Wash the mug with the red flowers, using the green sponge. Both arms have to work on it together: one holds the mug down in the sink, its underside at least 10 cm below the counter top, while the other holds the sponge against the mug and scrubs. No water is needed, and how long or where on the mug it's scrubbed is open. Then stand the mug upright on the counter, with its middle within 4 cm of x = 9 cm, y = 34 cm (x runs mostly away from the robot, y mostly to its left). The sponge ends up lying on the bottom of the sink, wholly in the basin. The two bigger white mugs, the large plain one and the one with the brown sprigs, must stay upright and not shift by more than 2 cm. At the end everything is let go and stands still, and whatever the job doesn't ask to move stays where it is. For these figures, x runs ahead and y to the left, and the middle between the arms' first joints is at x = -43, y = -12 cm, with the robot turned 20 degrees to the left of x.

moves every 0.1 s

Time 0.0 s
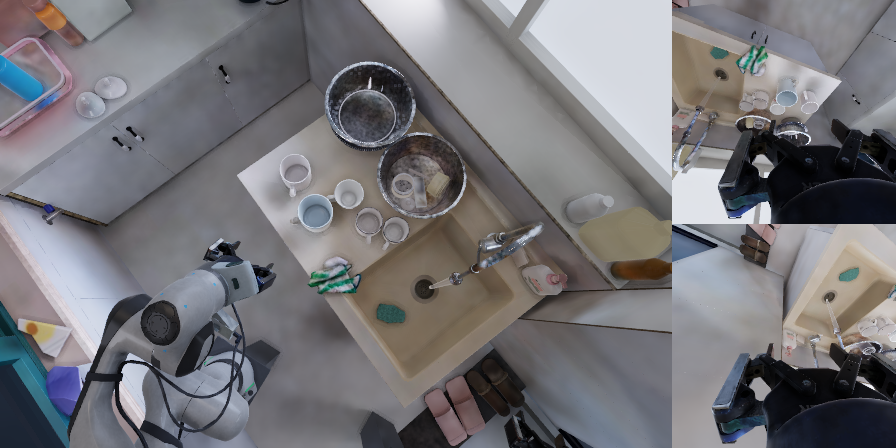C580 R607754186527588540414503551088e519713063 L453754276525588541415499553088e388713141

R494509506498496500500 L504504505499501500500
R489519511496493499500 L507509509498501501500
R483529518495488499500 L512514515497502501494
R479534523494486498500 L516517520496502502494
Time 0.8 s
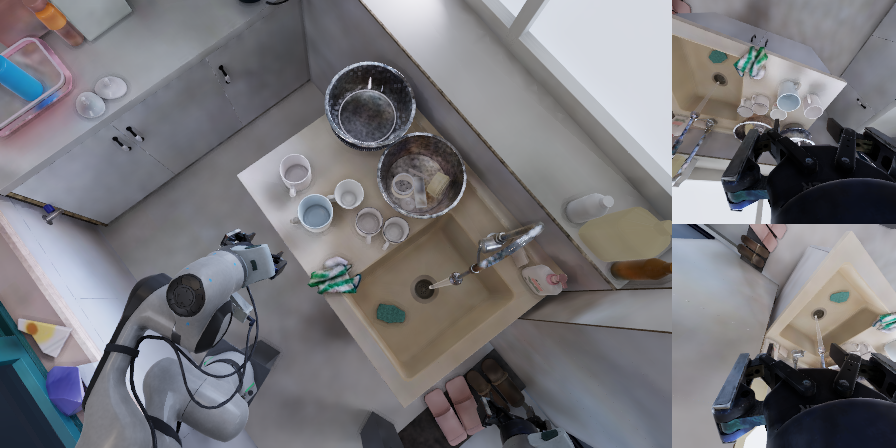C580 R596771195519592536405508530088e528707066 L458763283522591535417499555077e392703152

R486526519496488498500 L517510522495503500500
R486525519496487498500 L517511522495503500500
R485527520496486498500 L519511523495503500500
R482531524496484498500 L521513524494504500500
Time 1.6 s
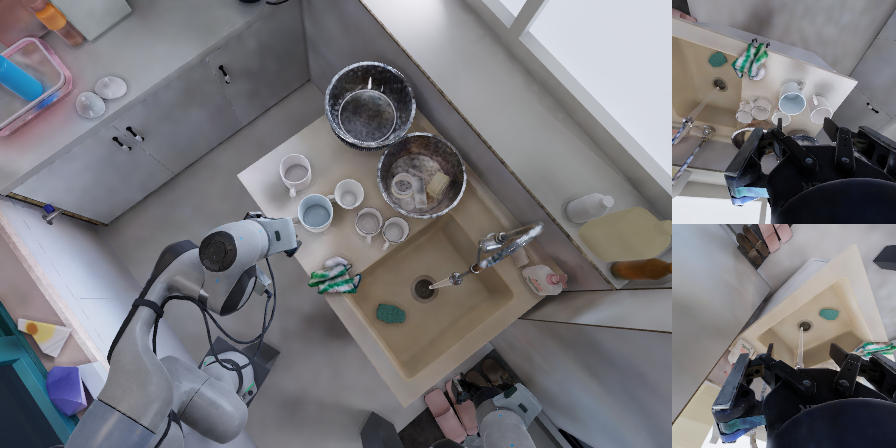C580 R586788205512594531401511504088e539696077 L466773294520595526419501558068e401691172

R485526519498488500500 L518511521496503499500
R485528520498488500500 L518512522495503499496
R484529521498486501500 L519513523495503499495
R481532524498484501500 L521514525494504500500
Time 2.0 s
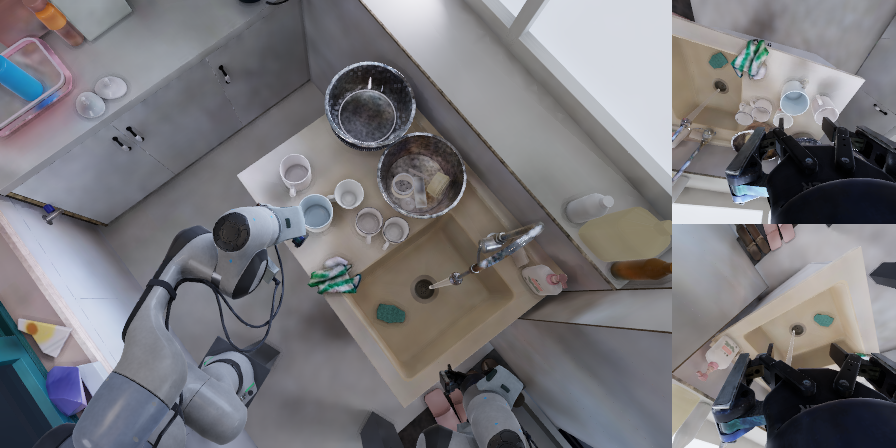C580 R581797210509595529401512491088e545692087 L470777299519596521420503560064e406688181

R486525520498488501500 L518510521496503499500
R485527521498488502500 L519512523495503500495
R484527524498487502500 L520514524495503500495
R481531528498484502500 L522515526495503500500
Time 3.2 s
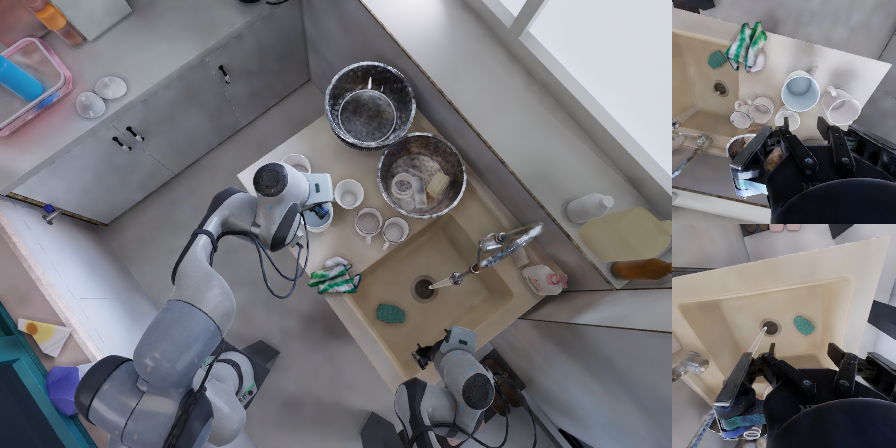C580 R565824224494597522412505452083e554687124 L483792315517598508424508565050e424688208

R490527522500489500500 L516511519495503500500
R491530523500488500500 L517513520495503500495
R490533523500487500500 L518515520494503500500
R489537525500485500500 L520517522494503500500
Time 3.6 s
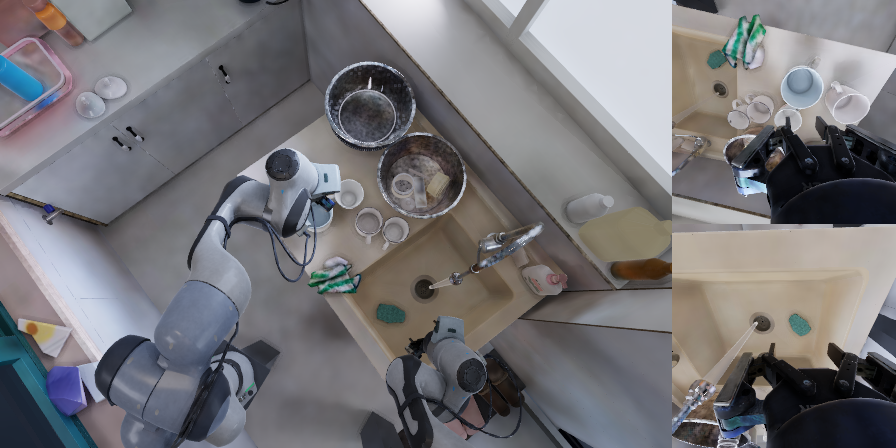C580 R561833228490598520419503441083e551689138 L487797320516599504426509566045e430690216

R492529521500489499500 L516513519495503500500
R491533521500489500500 L517514520495503500500
R489536521501488501500 L518516520494503499500
R488540522501486501500 L519518522494503499500
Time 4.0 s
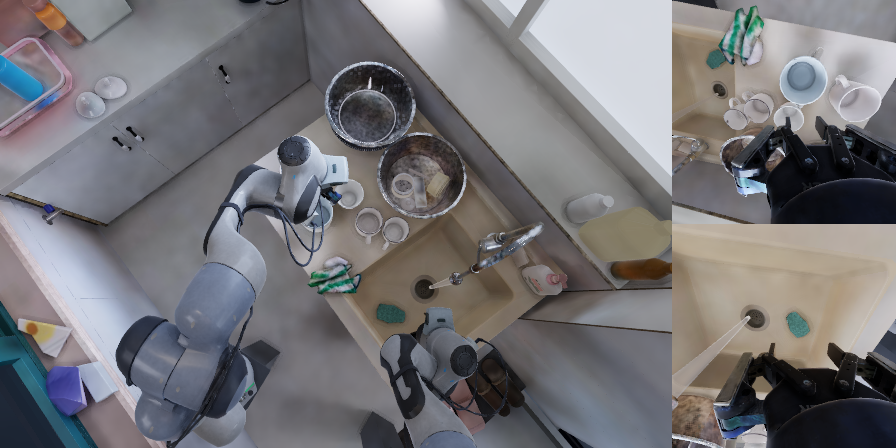C580 R557844232486598517427502431083e547694151 L491802324515599499427511567045e436694223

R493531519501490501500 L515513518495502499500
R494534519501490501500 L515516519495502500491
R494537519501489501500 L515517520494503499491
R492538518502488502500 L516518520494503499492
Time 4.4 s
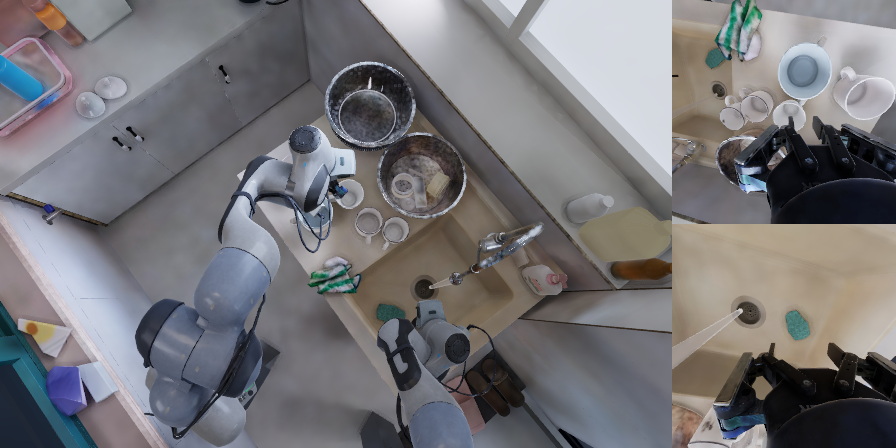C580 R554854235483598514436500423083e546701162 L495808329513599495428513568036e441698230

R494532516502490502500 L514515518495503499500
R496530515502492501500 L513514516496502499500
R497525514502493501500 L512511513496502498500
R497522513502494501500 L511509511496502498500
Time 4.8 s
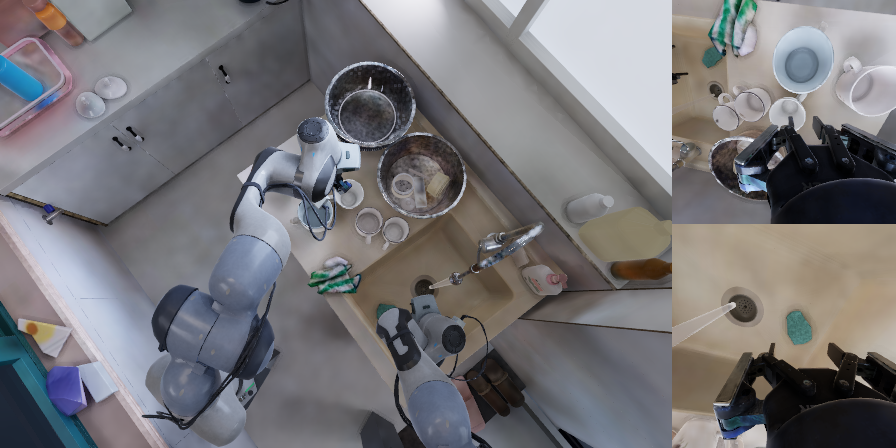C580 R552864238481597512444499417083e547707170 L497813333512599491429514569036e445703236

R497518512502495501500 L510507510496502498500
R498515511503496501500 L509505508496501498500
R499512510503496501500 L509504507497501498500
R499510509503497501500 L509503506497501497500
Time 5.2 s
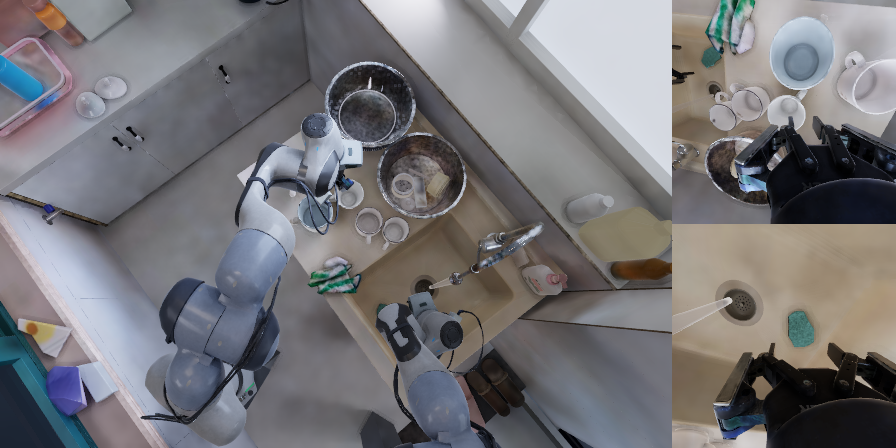C580 R551869239479597511448499415083e549711174 L498816334511599490429515569036e447706239

R499509509502497501500 L508503505497501497500
R499508508502498501500 L508503505497501497500
R498508508502498501500 L507503505497501498500
R499506507 L507501504498501498500
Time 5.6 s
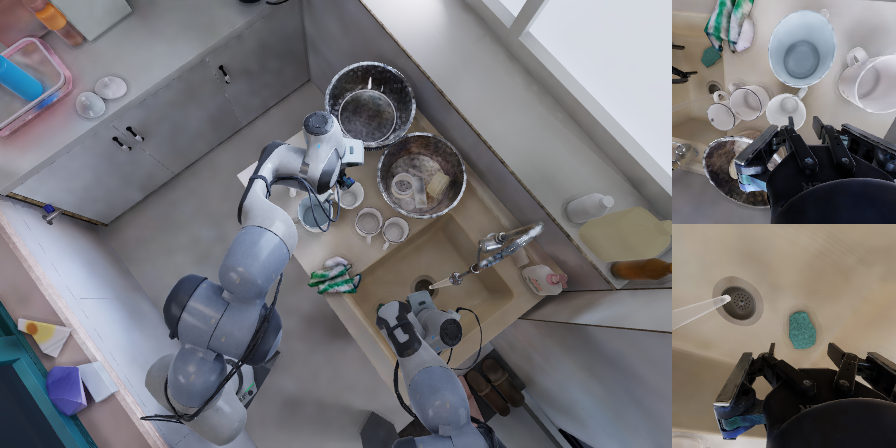C580 R551871240479597511450499413083e549713176 L499817335511599488430516569036e447708241

R500503507 L506499503498501498500
R500501506 L506498502498501497500
R500500506 L505497502498501497500
R500499505 L504497501498501497500
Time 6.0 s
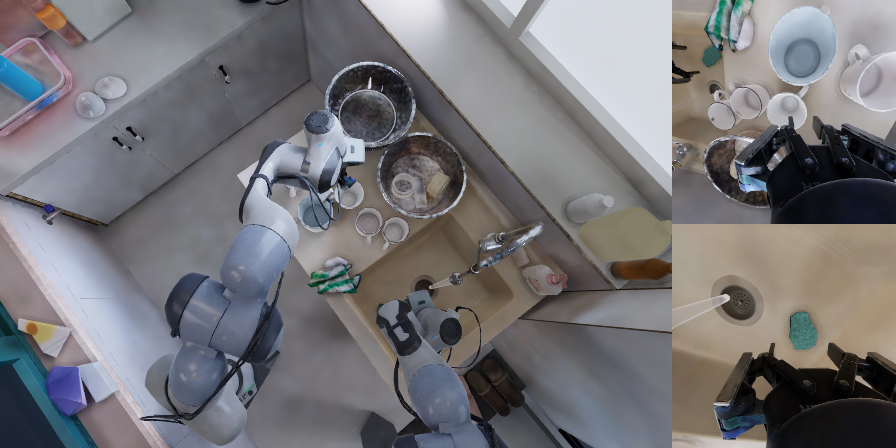C580 R551872240478597511451499413083e550714177 L500818336512599488430517569036e448708242

R500499505 L503498502
R501499504 L502499501
R501500503 L502500501
hold
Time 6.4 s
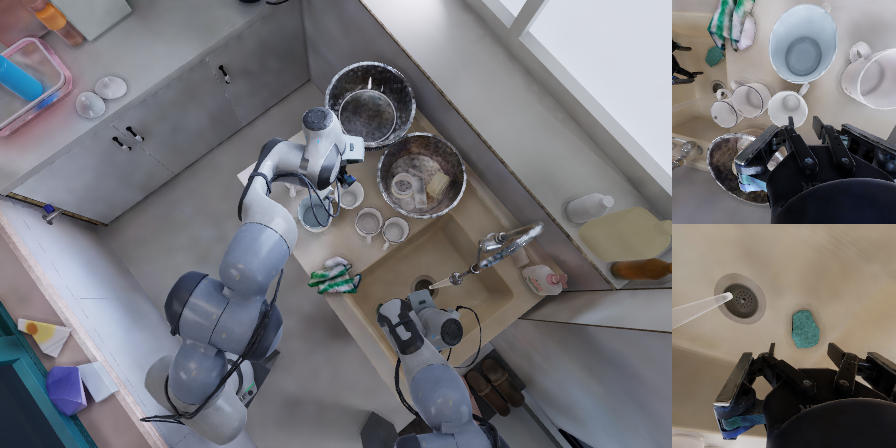C580 R551872241478597513450500413083e551714177 L500817336513598486431519570036e448709242

hold
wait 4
R497507499499498498500 L499506500
R493514498498496496500 L499512502
R490522496497494494500 L498523504
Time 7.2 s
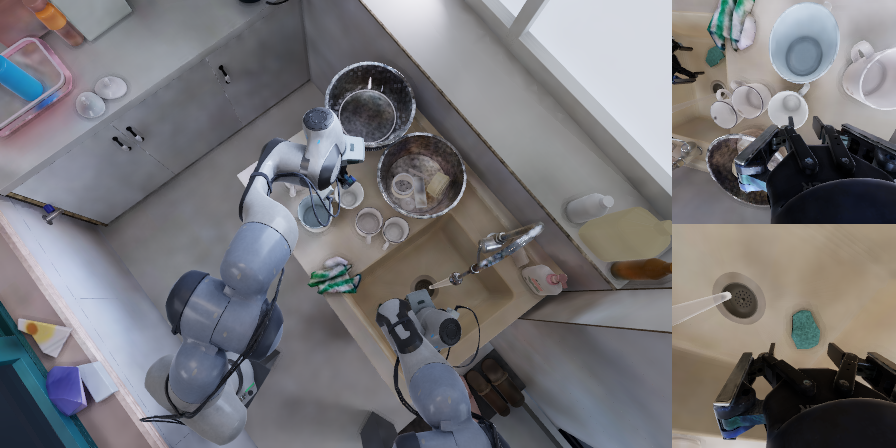C580 R550873241479597512452500413083e550715178 L500819336513598486431520570036e448710243

R488527496496493492500 L498531507
R489529496496493492500 L499537508
R491529496496494492500 L500538509
R495526497497496493500 L502534507
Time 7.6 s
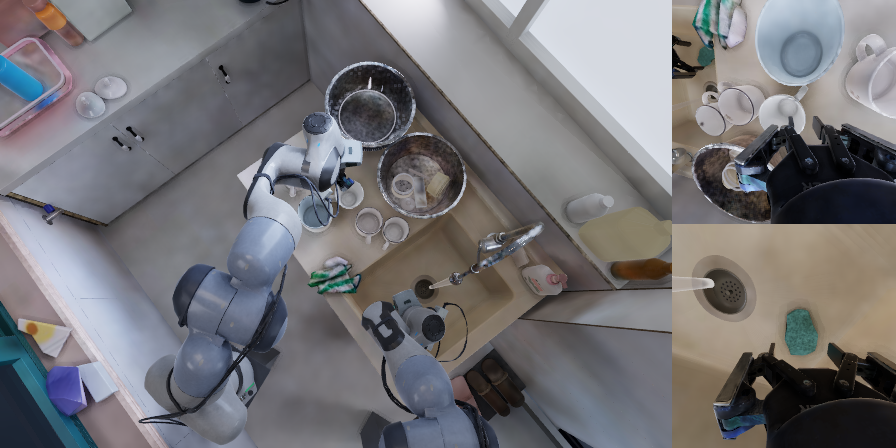C580 R545881239484598508458500409083e546720182 L500829337513598485431520569036e449713246

R498524497497497494500 L503529505
R500522498498498496500 L503522504
R501520498498499497500 L503516503
R501517499 L503512503
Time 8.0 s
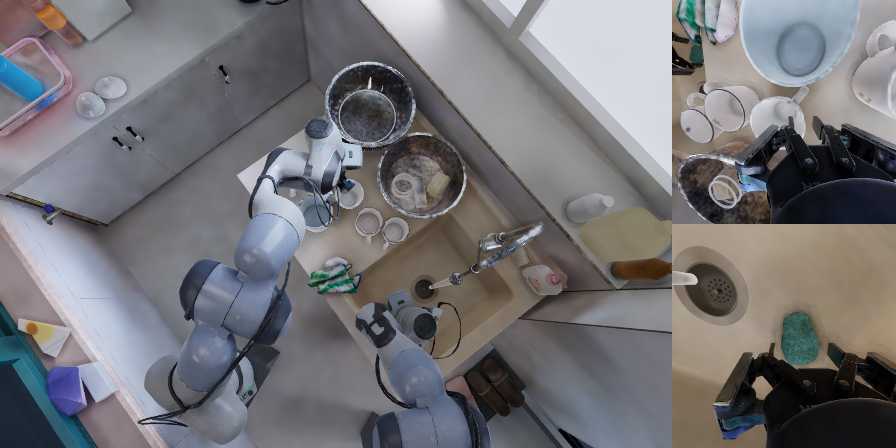C580 R544888238486599506460500408083e544726185 L500836337513598485431520569036e451717249

R499515499 L502509503
R499510500 L502506503502500500464
R499505501 L502504503502500500464
R501502501500500499460 L501502503502500500465
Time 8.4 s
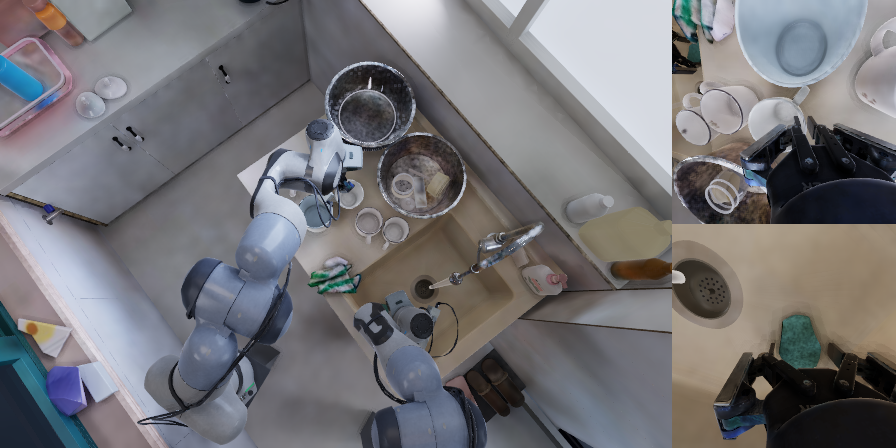C580 R544892238487599506460500408082e543729187 L500838337513598485431520569013e451718249

R501500501500500500460 L501501503502500500482
R501499500500500500460 L500501503502500500493
R501502498499500500460 L500501502502500500493
R502504496498500499460 L503498506501500500493
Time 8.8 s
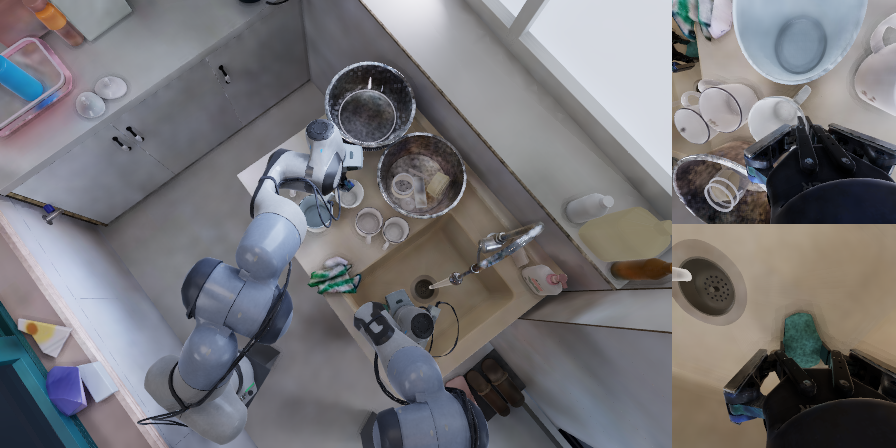C580 R544890239487599507460501409055e544728187 L501838338513598486431519569007e451718249

R502503496499500499460 L505496509
R503498497499500499460 L505493510
R505493498 L505490510
R507485500 L503484506
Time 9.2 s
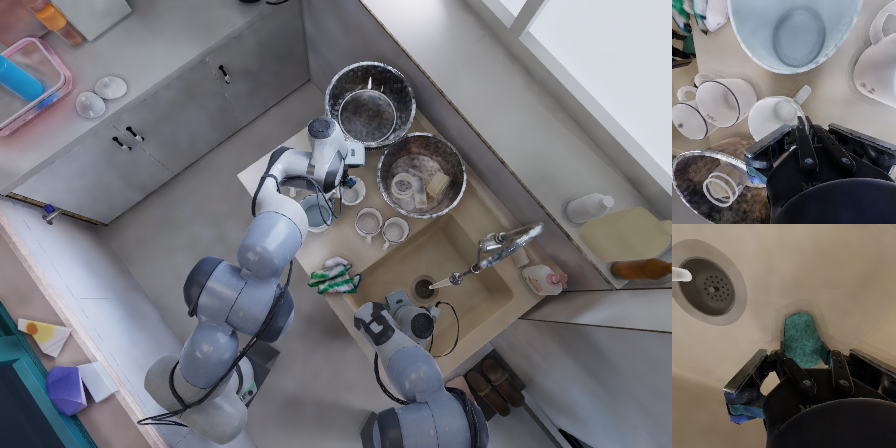C580 R544890239487599507460501409055e544728186 L502837341514598488431519570007e452719250

R509477502 L501478503
R510470504 L499465500
R508465504 L497457499
R504465502 L496454497
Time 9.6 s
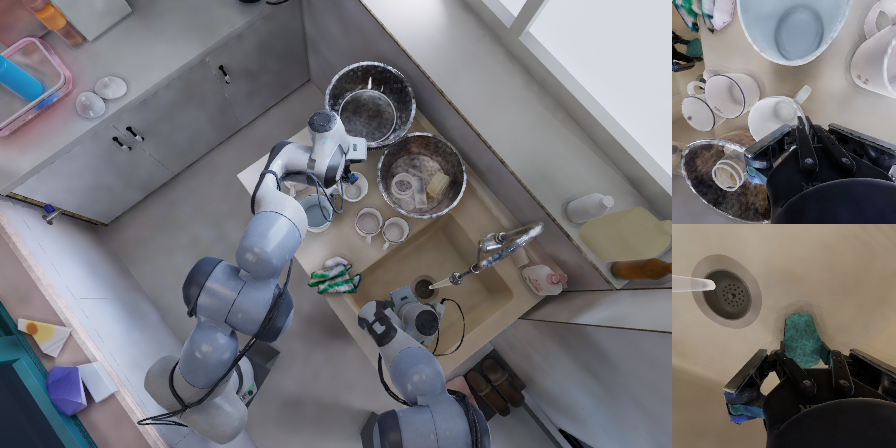C580 R548886242488599508460502409055e544726185 L504831342515598487432520571007e451718250

R502468498 L494455495
R501473494 L492459494499498503493
R500476491497500500490 L491465494499498504493
R500479491497500500490 L490471494499499504493
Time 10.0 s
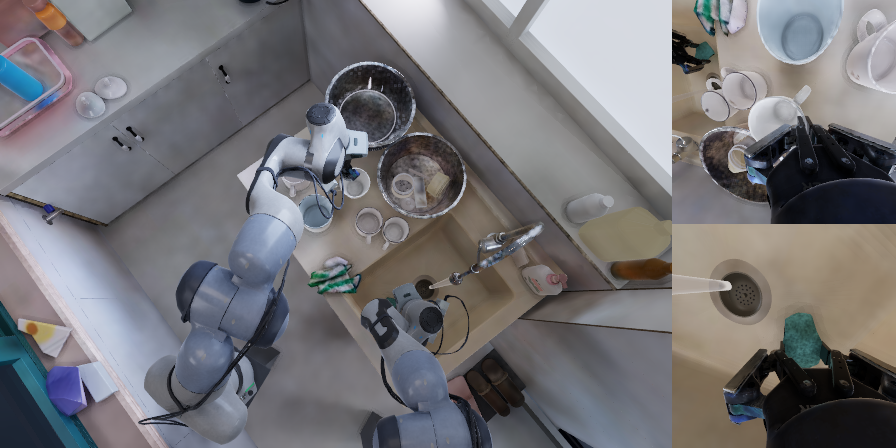C580 R549882244488599508460503409055e543723183 L505822342517598487432521570007e450715248

R500480491497500500490 L490475495499499504493
R499481491 L489478496499499504493
R499481491 L489479496500498505493
R499481490 L489479496500498505493
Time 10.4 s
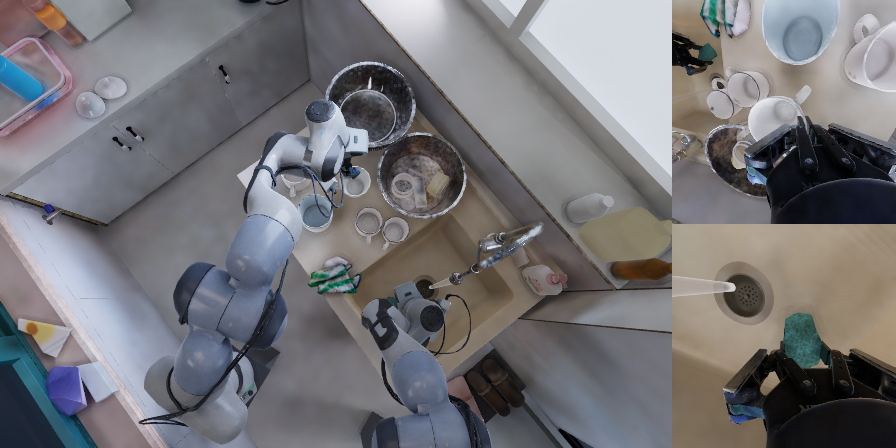C580 R550881245489599508460502409055e543722183 L505819342517598487432521571007e449714247

R499481490 L490478495500498505493
R498481490 L490479495499499504493
R498483490 L490482495499499504493
R497484490 L490485495499499505493
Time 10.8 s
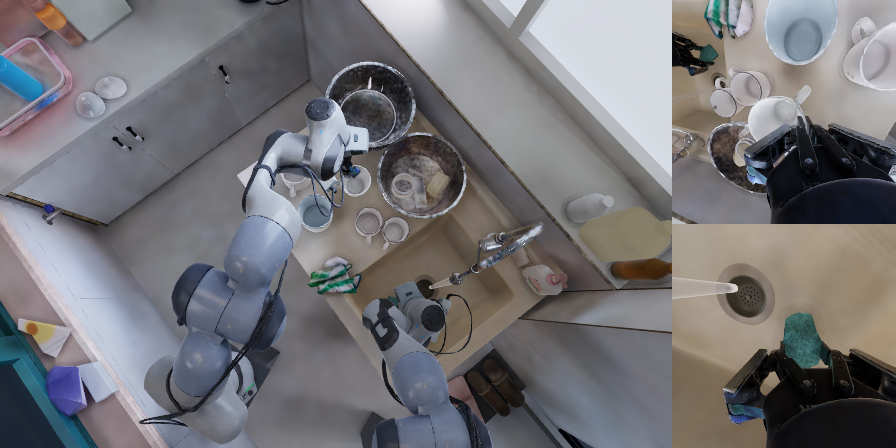C580 R550880245488599508460502409055e543721182 L505816342517598487432521571007e449713246

R497485490 L489487495499499505493
R497485490 L489488495500498505493
R497485490 L492489496500498503493
R497486491 L495491497
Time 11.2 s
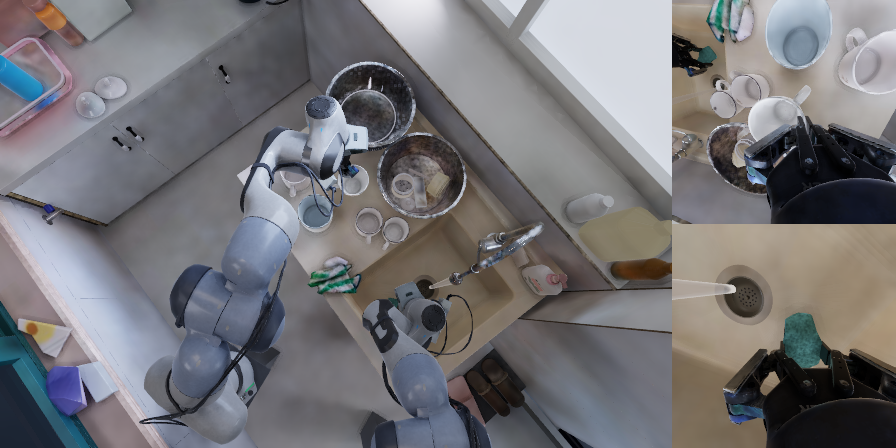C580 R550878244488599506460501409055e542720181 L503813342514598487431520570007e448712246

R497488494 L497496496
R499493496 L498501497
R500498499 L499504497
R502502501 L500504498
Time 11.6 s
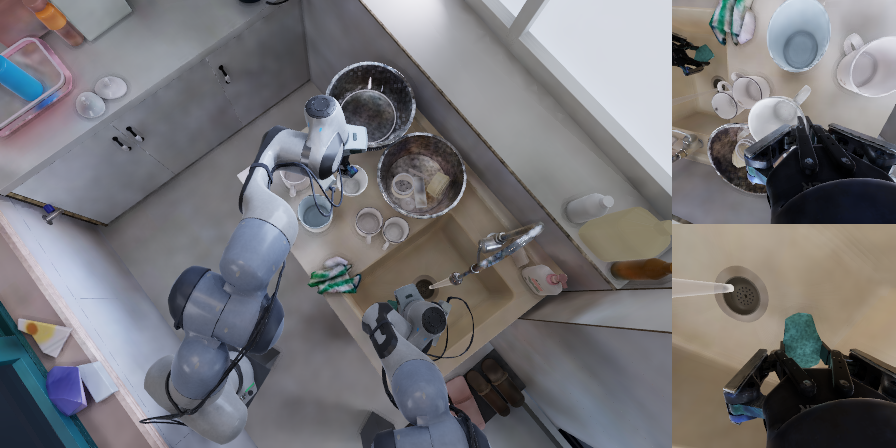C580 R549875242488599506460500409055e542717179 L502813341513598486430519569007e448711245

R502504502 L501502499
R501504502
R501504502 L501499502
R501504502 L500499502
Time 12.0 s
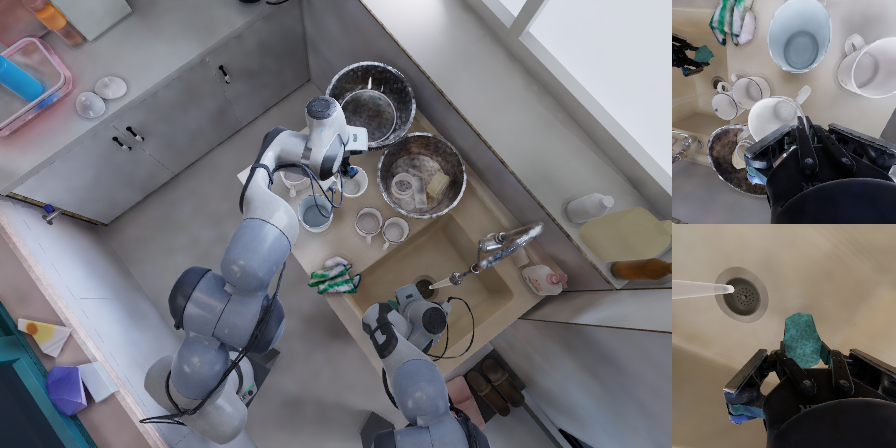C580 R549875242488599505460500409055e542717179 L502813341513598486430519569007e448711245

R501504502
R501504502
R501504503
R500503503
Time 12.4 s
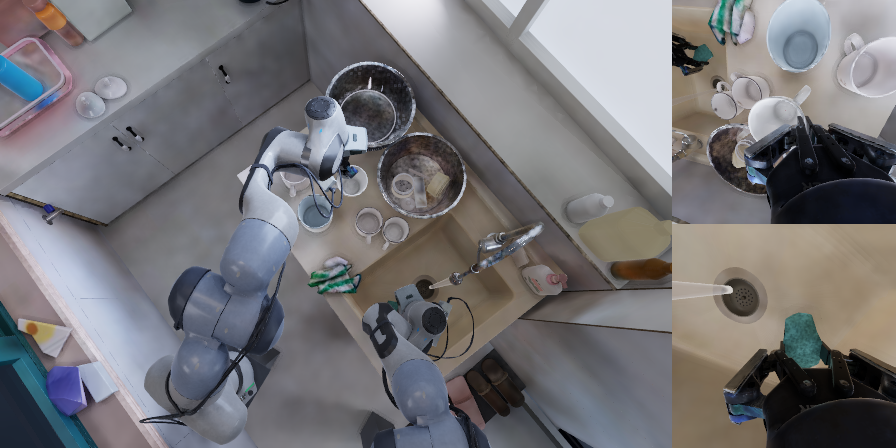C580 R550876241488599505460500409055e542717179 L502813341513598487430519569007e448711245

R500502504
R500501505
R500501504
R500501503
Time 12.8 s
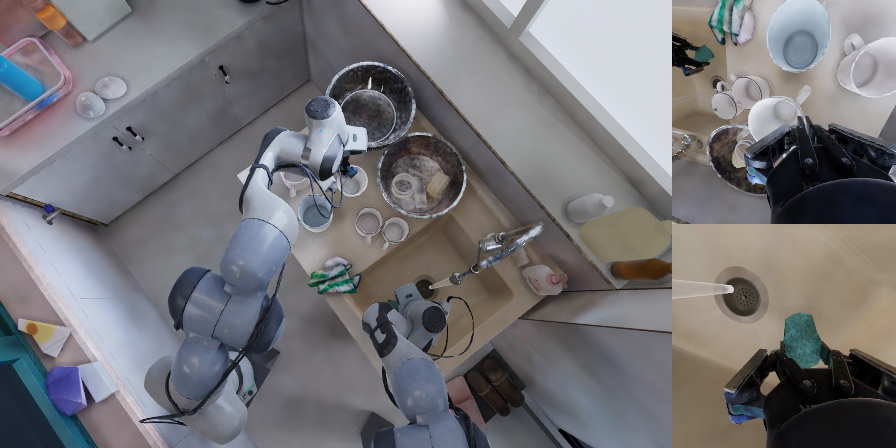C580 R550876242488599505460500409055e542717179 L502813341513598487430519569007e448711245

hold
hold
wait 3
R503496498501501502490 L506500489
R507492496503503503490 L511500478
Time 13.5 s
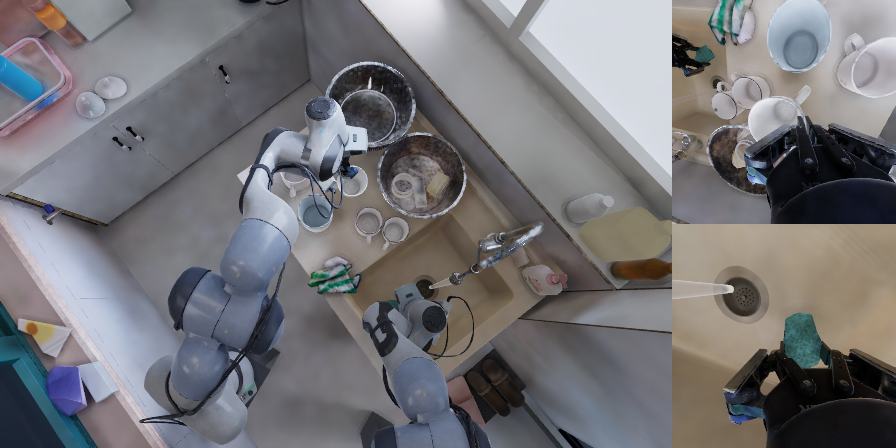C580 R550876242488599505459500409055e543718180 L502813340513598487431519569007e448711244

R511488494504505504490 L517500466
R514483491505506505490 L520499457
R514478488505506505490 L521498452
R514474485506506506490 L519497451
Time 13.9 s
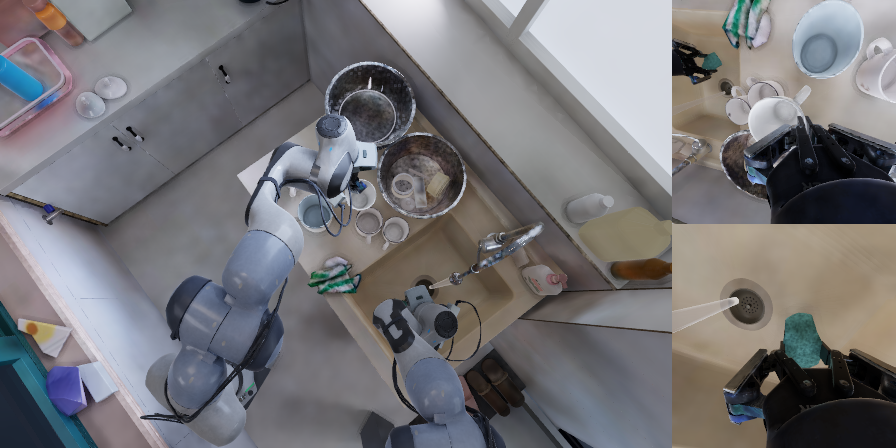C580 R554875243484598510453501412055e549717179 L509814329513598487431519570007e448706238

R513471483506507506490 L518497451
R513470481506507506490 L516498452
R509475482505505504490 L511498464
R509476482505505504490 L511498465
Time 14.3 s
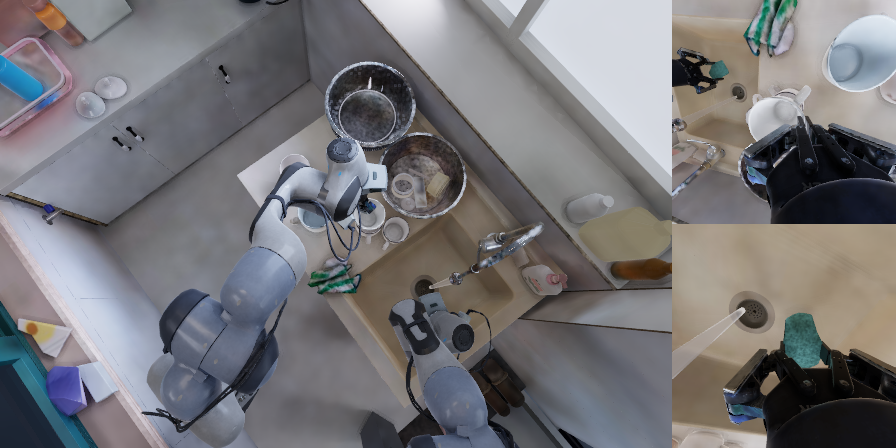C580 R559870241478596517447503415055e557712175 L515813316514598486431520570007e447701231

R508477482504505505490 L512498464
R510477482505506505490 L515498460
R507480483504505505490 L513498468
R506481484504504505490 L513497467
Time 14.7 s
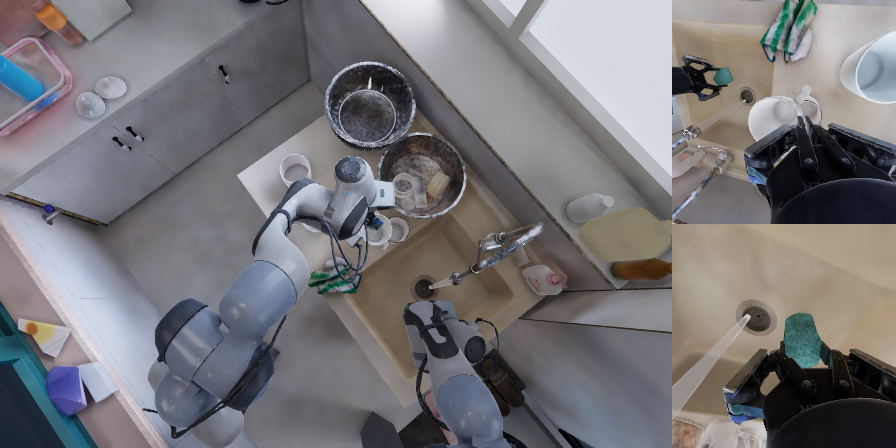C580 R563866238476595522442504419055e561710172 L519814304514598486431520569007e446698226

R504481484504504506490 L514497466
R502481485504505507490 L516497461
R500483486503504506490 L513497469
R500484487504504506490 L513496467
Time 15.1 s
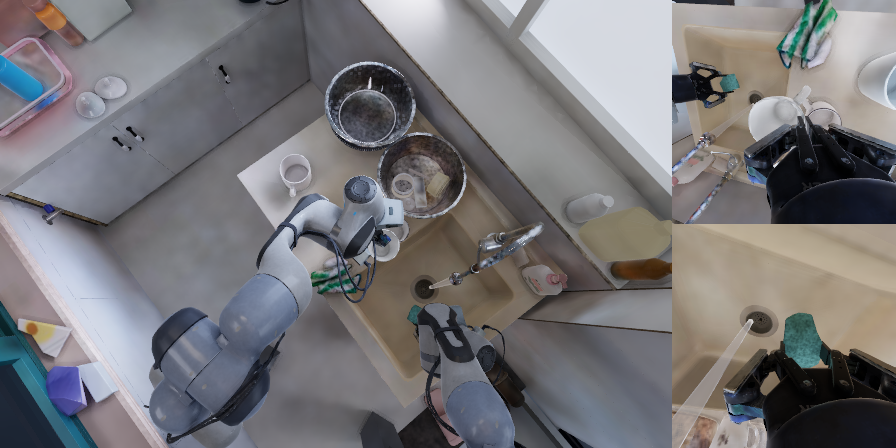C580 R566864237473593526437503422055e564708169 L524814293514598486431520569007e446696222

R499485487504504506490 L514496466
R499485487504504507490 L516496462
R498486488504503506490 L513496470
R499486489504503506490 L514499469
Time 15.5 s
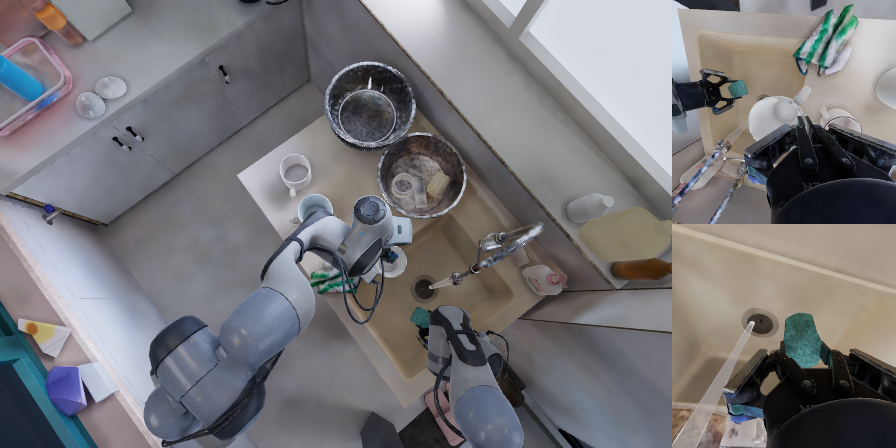C580 R568863235470591529434502425055e566707167 L529814282514598485431520569007e445694218

R499486489504503506490 L514501468
R499486489504504506490 L517503464
R498486490504503505490 L514502471
R497486490504503505490 L514508472
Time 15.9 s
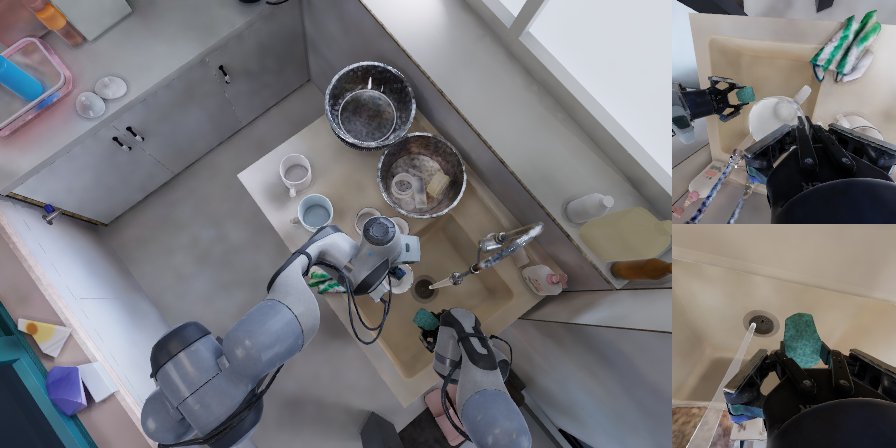C580 R570862234467589532431501428055e568706166 L534816272514598486431520570007e445694215

R497486491504503505490 L514514473
R497486491504503505490 L515520471
R496487491503502504490 L513516478
R496488492503501503490 L512525483
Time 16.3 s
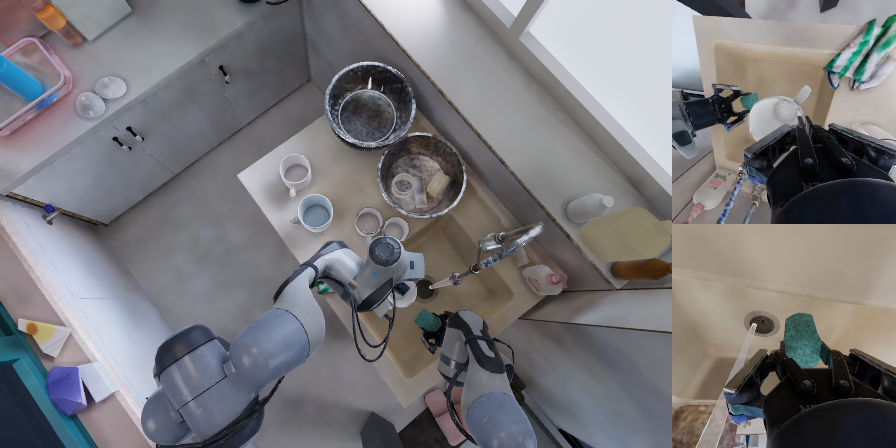C580 R571862233465587534429499429055e570706165 L537821263513598486431519570007e447694214

R494488492503501502490 L512533489
R494489493 L513543491
R493489493 L513538494
R494489493 L514541496
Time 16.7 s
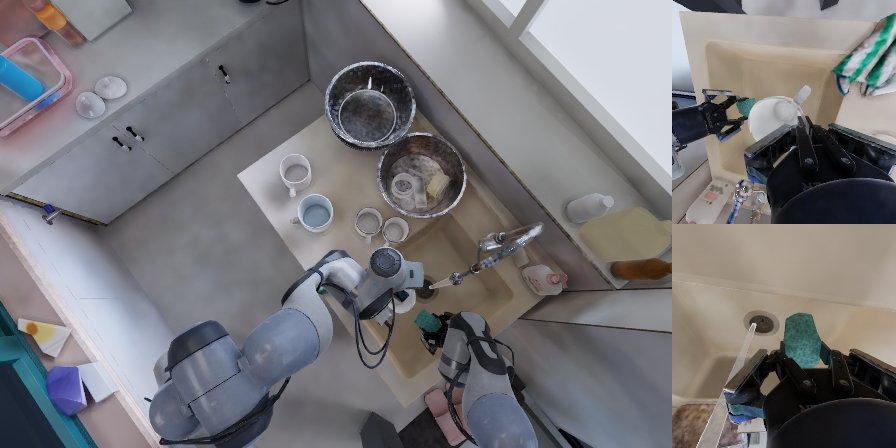C580 R570861233464587535429499430055e570705164 L537831259513598488431518571007e451696215

R495490494 L514543498
R497492496 L514547499
R499495498 L513539500
L513541499
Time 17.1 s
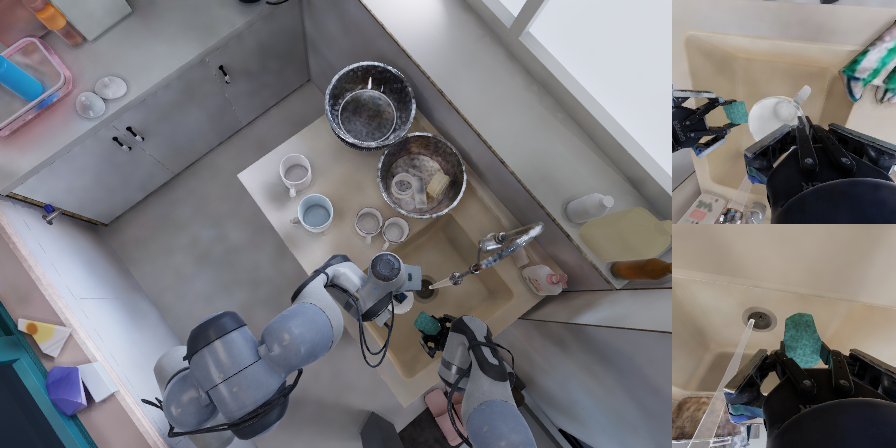C580 R569858232464586537429500430055e568703162 L537842258512599489431516570007e457700219

L514543500
R501503501 L516545500
R501504501 L516549501498500498493
R501504501 L517553501497500498493
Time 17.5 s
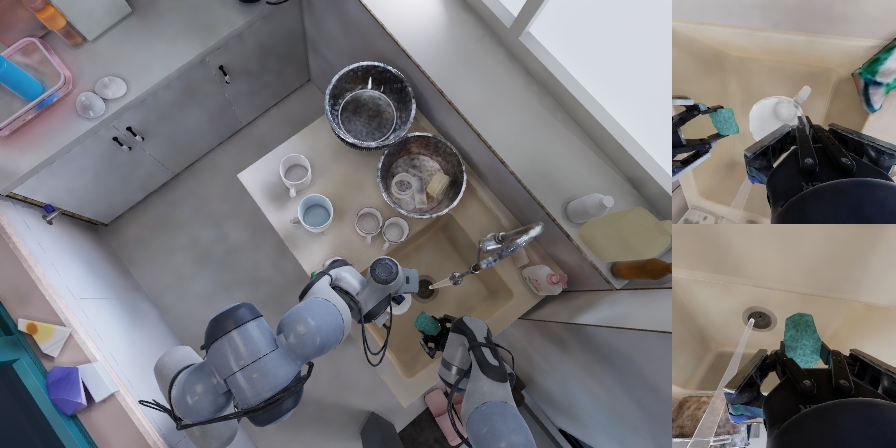C580 R569858231464586537429500430055e568703161 L538854257511599489430516570007e463706223

R494505508 L517549502497500498493
R486506515 L517544502497500498493
R479507522 L516530503497500498493
R475509529 L515517504497499497493
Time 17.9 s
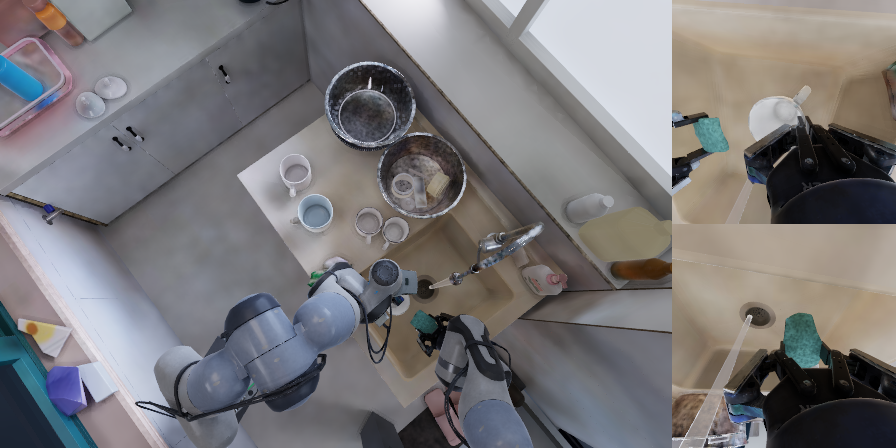C580 R566858234463585537429500429055e567703162 L539866257511599489431516570007e469713227

R478517527 L513508504498499497493
R485525523 L512503503498499497493
R486527511498501498490 L510503502498499498493
R486526501498501498490 L510503501497500498493
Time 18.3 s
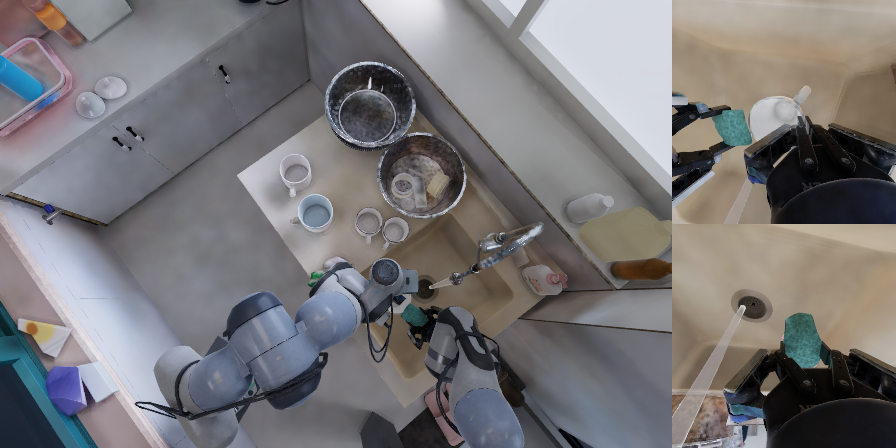C580 R559861238462584538429500429055e566706166 L540866257512599489431517570007e470714228

R490520499498501498490 L508504501
R494514501498501497490 L505505501
R505509511498500497490 L502505501
R512507518499500497490 L501503500
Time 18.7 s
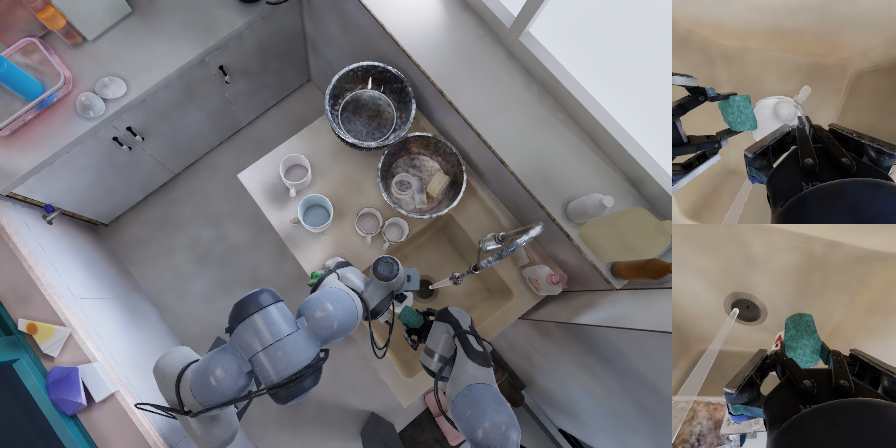C580 R558863237462585537429500429055e566708168 L542867258513598487431519570007e470715229

R517507524
R521509525 L500499498
R518511519497501499490 L499498498
R512512513497501499490 L499498499
